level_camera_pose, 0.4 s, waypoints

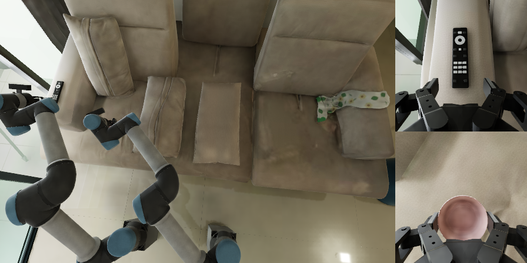R -550 1230 461, -14 95 28, 90 0 44, 68. L -846 1053 552, 5 86 51, 100 0 -9, 68. Camera 1300, 0 95 33, 100 0 0
R362808365486595528590500544068 L288763388505586551600500491068

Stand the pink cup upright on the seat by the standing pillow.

R362811366486595528590500544027
